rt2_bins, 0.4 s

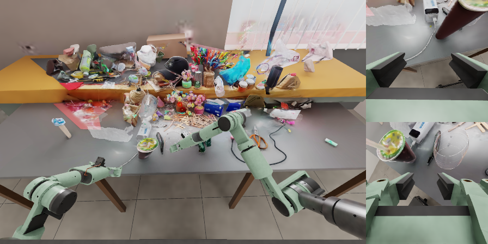R 577 33 137, 26 54 -80, 54 -77 -34, 45. L 484 329 124, 63 -14 -77, -23 -97 -1, 75. Base. Head 0 45. Camera 106 1 787, 71 0 -70, 0 -100 0

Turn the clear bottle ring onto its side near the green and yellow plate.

0 128 128 128 128 128 128 105 128 128 128 128 128 128 0 143 133 128 128 128
